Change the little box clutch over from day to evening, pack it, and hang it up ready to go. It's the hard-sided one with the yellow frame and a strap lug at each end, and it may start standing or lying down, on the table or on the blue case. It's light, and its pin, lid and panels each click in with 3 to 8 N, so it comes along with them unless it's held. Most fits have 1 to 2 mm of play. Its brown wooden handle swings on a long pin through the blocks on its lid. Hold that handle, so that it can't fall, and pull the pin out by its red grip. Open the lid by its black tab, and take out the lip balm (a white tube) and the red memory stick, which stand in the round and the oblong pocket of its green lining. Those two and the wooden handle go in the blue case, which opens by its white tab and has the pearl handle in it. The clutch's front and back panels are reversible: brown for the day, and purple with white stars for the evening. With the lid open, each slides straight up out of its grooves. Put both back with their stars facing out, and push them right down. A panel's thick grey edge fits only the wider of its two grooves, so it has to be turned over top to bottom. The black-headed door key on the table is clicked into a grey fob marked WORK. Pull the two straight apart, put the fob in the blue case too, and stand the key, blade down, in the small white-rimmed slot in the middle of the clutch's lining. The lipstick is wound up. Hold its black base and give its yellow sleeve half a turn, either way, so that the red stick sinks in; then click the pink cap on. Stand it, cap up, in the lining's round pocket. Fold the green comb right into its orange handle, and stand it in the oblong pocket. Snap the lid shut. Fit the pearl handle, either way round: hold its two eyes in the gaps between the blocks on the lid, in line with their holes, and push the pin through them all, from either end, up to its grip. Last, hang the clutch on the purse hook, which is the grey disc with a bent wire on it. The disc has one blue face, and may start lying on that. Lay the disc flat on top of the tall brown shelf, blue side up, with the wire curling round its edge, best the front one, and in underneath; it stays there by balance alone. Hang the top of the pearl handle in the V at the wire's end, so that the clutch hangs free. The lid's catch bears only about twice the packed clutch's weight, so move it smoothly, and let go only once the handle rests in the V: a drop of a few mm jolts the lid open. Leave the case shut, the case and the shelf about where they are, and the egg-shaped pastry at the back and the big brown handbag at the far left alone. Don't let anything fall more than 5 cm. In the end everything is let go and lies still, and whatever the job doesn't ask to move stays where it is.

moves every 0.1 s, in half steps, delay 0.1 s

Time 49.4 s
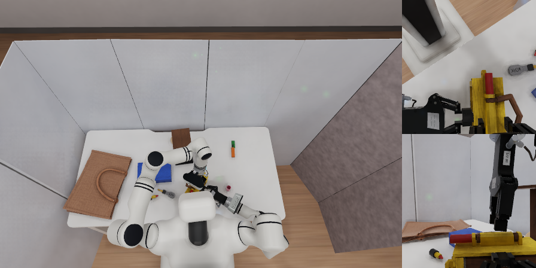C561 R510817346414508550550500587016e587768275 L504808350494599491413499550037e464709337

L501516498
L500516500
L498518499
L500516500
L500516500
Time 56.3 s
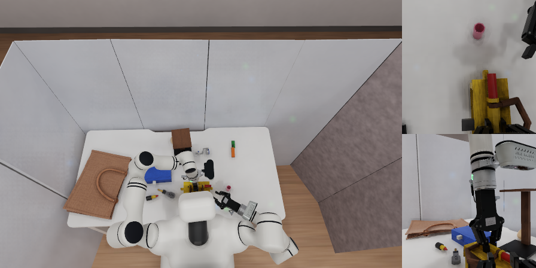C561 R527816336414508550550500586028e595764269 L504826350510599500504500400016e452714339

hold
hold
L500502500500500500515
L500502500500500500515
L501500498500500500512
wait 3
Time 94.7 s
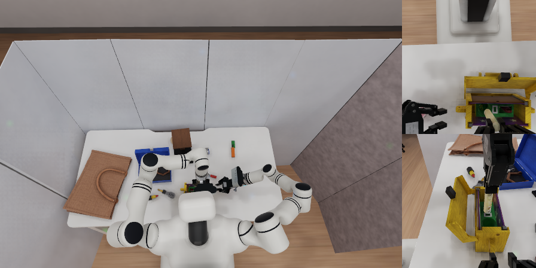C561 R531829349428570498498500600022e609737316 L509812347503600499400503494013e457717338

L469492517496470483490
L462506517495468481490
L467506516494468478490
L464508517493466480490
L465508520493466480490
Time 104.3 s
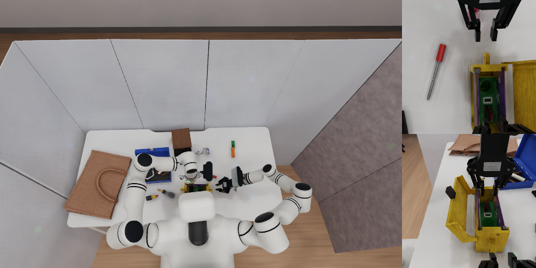C561 R531829349428570498498500600022e609737316 L497826348500600500500500400022e451719338

L500512500
L500520500
L500522500
L503512499
L503512499
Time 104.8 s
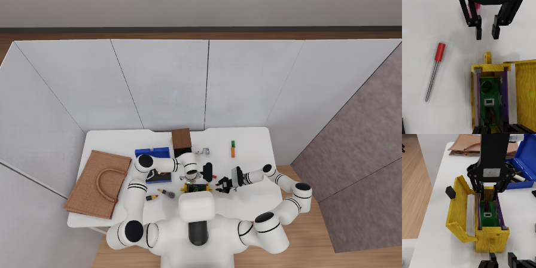C561 R531829349428570498498500600022e609737316 L497829348500600500500500400022e451721338

L502514501
L500516500
L500516500
L501512498
L501506498
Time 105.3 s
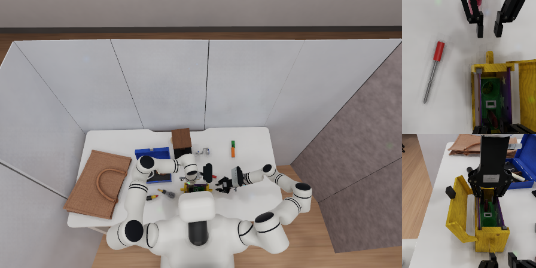C561 R531829349428570498498500600022e609737316 L497832348500600500500500400022e452723337

hold
L500502500500500500478
L500502500500500500478
L500500500501500498489
L500500500501500498492
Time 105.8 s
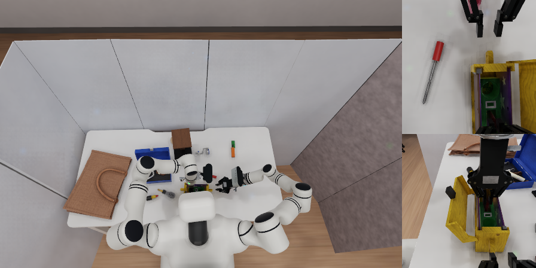C561 R531829349428570498498500600022e609737316 L497833348500600500500500400009e452723337

L502502501500500500492
L502500501500500500492
hold
hold
hold
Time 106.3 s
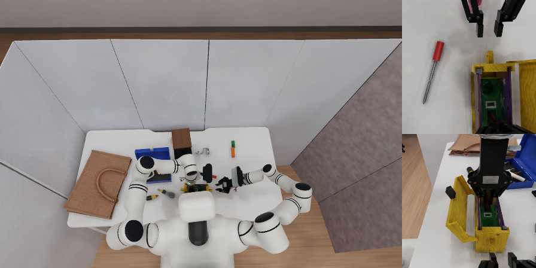C561 R531829349428570498498500600022e609737316 L497833348500600500500500400009e452722337

hold
L500472500
L500446500
L501414503
L500394504
L493408510503500493492
L484430513502498486492
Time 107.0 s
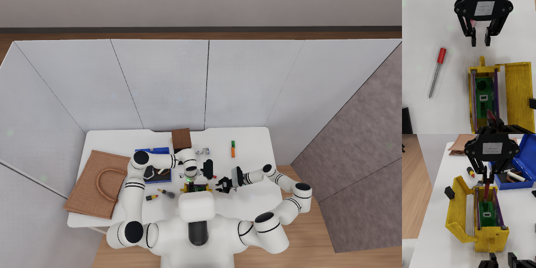C561 R531829349428570498498500600022e609737316 L498816348501600499500499400009e447713338

L469468513500492474492
L462494517501490466492
L451508514500486465492
L454508515498484464492
L455508514497482466492
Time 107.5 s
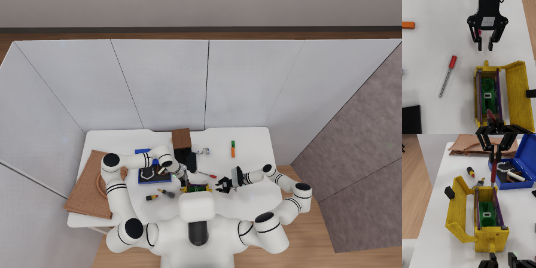C561 R531829349428570498498500600022e609737316 L491810351528596501505500400009e422712332

L455510514497478466492
L455510514498478469492
L453512515497476471492
L454512515498474473492
L454512515500472474492
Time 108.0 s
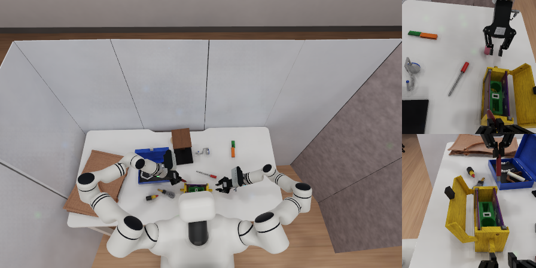C561 R531829349428570498498500600022e609737316 L481812355554584507519495402009e402722315

L455510514501474477492
L455512514501472477492
L458514512504470480492
L458518512504468480492
L460524513508470482492
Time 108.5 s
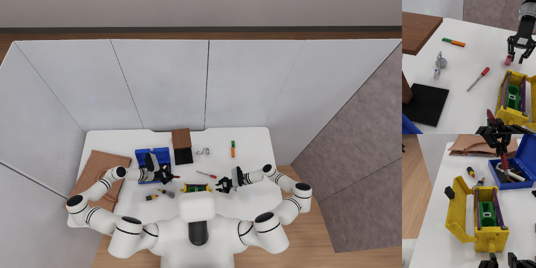C561 R531829349428570498498500600022e609737316 L470814360566571524540494409009e395733297

L458532512509468484492
L459538511511466485492
L460540511512466483492
L460540511513466484492
L462538512515466485492
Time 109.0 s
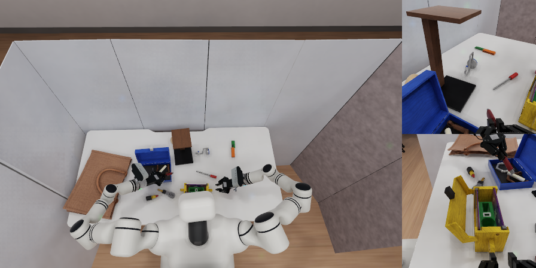C561 R531829349428570498498500600022e609737316 L459823365565557551563498422009e399748278

L481522503507478490492
L486522503506482492492
L482520512513484495492
L481528505508482491492
L492512503505490493492
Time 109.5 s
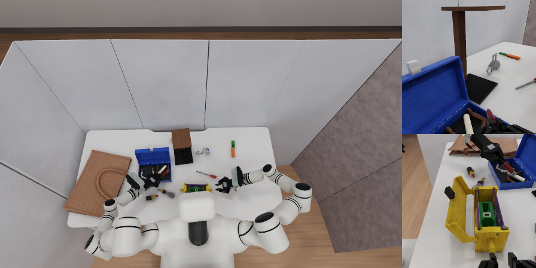C561 R531829349428570498498500600022e609737316 L453830367557547568576501435009e410759269

L499510502502496496492
L501512503
L501514503
L503508503
L503508503501498498492
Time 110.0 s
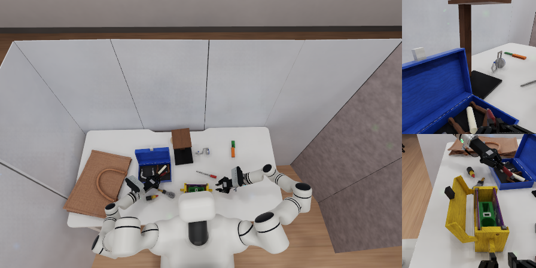C561 R531829349428570498498500600022e609737316 L452834367555545570579500438009e415763270

L502510505
L503510503
L501502503
hold
hold
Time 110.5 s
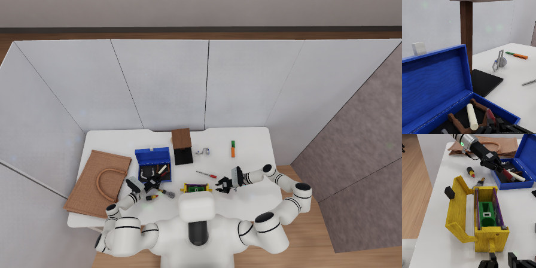C561 R531829349428570498498500600022e609737316 L452836367555544571579499439009e417764271

hold
L499500502502500501514
L499500502502500501510
L502500501500500500507
L501496503
hold
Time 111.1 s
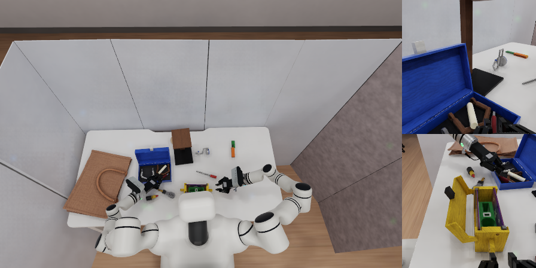C561 R531829349428570498498500600022e609737317 L452837367555544571579500439018e417764271

hold
R477484503499502491500 L494486484500506500500
R451468507501502483500 L488474467499510502500
R449458513506498485500 L484478465498510504500
R446470519508498482500 L505482474497518507500
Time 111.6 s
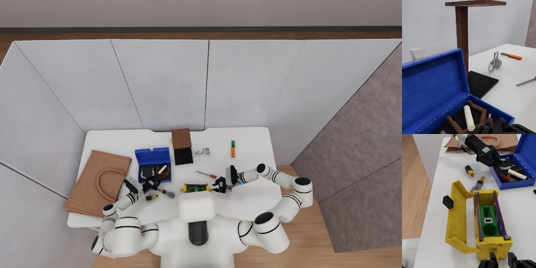C561 R525826349434575498500503600022e607730322 L451833364558544569577500436018e414762270

R440482518504498476500 L524478480496526509500
R441474521506494485500 L522480490499520508500
R436482523508494486500 L519484491499520508500
R433500510503498477500 L525484487496526509500
R428490511506494485500 L521482492497522507500
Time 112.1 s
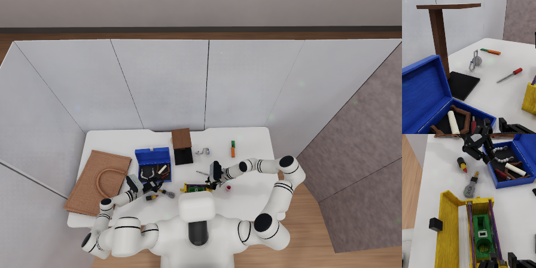C561 R515824352450586500504503600022e593715337 L456829359566551555563502423018e406757271

R451486507506492496500 L524484489499526508500
R490498498 L532490481495532511500
L538492483495534511506
L535498484497534512506
L536504483495536511500
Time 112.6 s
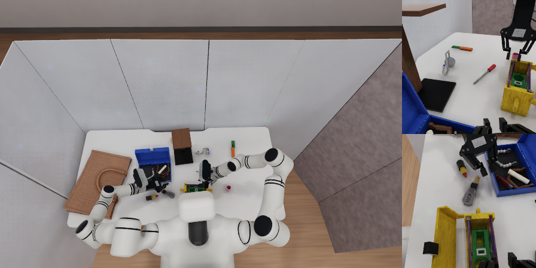C561 R507822354453588501501500600022e580709342 L464827355573558535541503409021e401751281

L533506484495536511500
L531504487495532511500
L526502489496526509500
L521502492499520506500
L511504494498512504500
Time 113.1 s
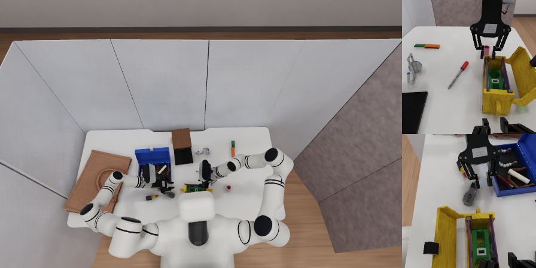C561 R507823353453588501501500600022e580709342 L471828351575565513515502401023e403748296

L509504493498510504500
L512502492498512504500
L515502491497512503500
L514504493497512503500
L514504493498514506500
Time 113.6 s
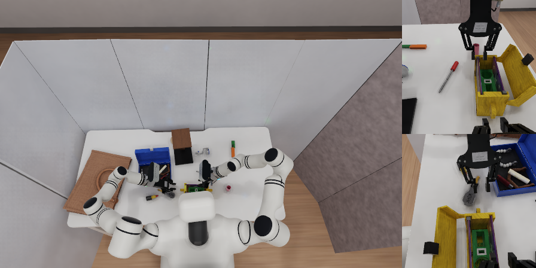C561 R507823353453588501501500600022e580709342 L474828350573568504505501400023e405747301

L511502494498510504500
L507500499
hold
hold
hold
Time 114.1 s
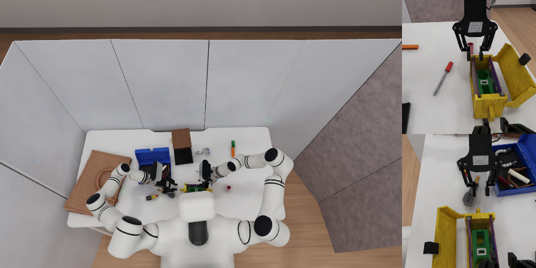C561 R507823353453588501501500600022e579710342 L476829349572569500500500400023e407747305

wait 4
R492516499 L514514497
R484528497500498500500 L525524493
R481530494 L528526495
R485526494 L522522499500498500500
R491514496 L513514499
R494512499 L511510500
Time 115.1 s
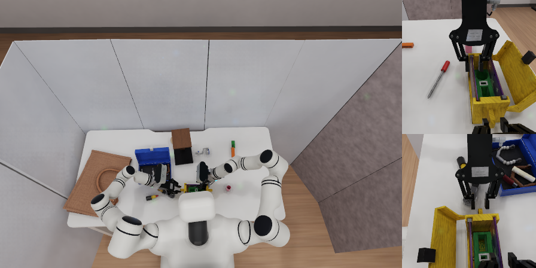C561 R504828353453588500501500600022e576714343 L481834347572569499499499400023e410750305

R493512501 L510510502
R494514499 L511512500
R492512499 L510510502
R494512499 L510510502
R493512501 L512510503
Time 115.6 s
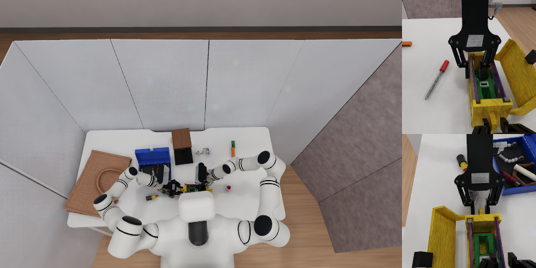C561 R503831353454589500501500600022e575717343 L484836347572569499500499400023e412751305

R496510500 L508508501
R496504498 L504504502
hold
R499500502502498501479 L499500502502498501477
R501500503502498501479 L499500502502498501477
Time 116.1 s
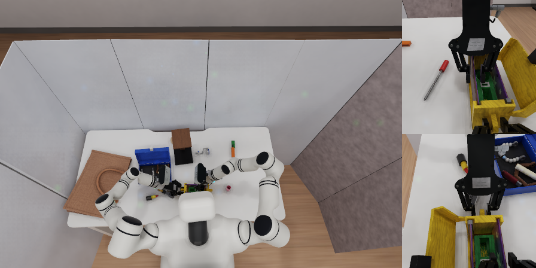C561 R502832353453588500501500600017e574719342 L485838347572570500500499400018e413752305

R502500501500500500489 L498500499500500500488
L497500501500500500493
L498500499500500500493
L498500499500500500493
hold
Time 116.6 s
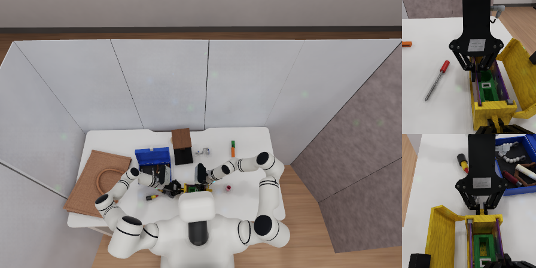C561 R502832353453588500500500600004e574718343 L485837347572569500500500400008e413752305

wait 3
R500488500
R500474500
R499450502
R498436504
R499428506 L501500503500498500517
R500426504 L501500503500498500517
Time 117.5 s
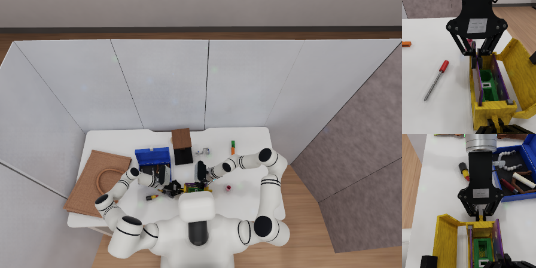C561 R502823352453588500500501600005e575710343 L485838347572570500500500400009e413752305

R500452504 L502500501500500500514
R498452504
R501438498499500502497
R497434501
R503458503498502510497 L483476499
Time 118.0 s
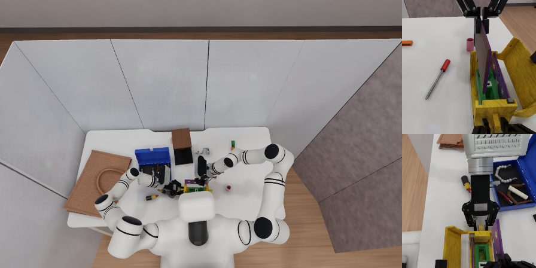C561 R502808352453588499500501600005e578699342 L485838348572570500501500400023e412752305

R504478500494504519497 L461454501500500496500
R514494497490508518497 L453452504
R518502494488510523497 L473452502500498489500
R512498497487510531497 L497444501502498481500
R522508494482512532497 L503444503499496478500
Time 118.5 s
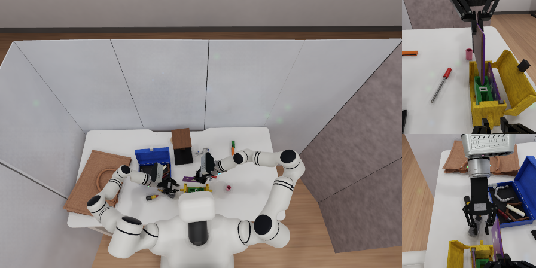C561 R501801353437577497501505600004e592707337 L479826348576564500500500400023e407748303

R519510491480512533497 L501446503499496478500
R514510487480512533497 L503446503501496477500
R513508486480512533497e527582451 L506446502501498477500
R508504486481510535497 L506446502499498476500
R506500492483510536497 L507444503499498476500
